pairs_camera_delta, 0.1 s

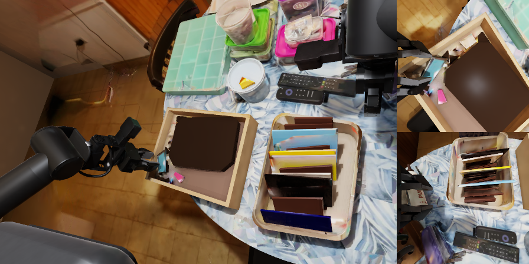R 356 -57 529, 44 54 72, 35 -84 42, 32. L -154 94 856, 64 19 74, 50 63 -59, 42. Camera 743, -51 -33 -79

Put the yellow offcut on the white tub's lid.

R: position x=+0 y=+0 z=+0 rotation rx=+0.1 ry=+0.0 rz=+0.0 grip=+1 | L: position x=+1 y=-2 z=-3 rotation rx=-4.6 ry=-3.1 rz=-7.2 grip=-1
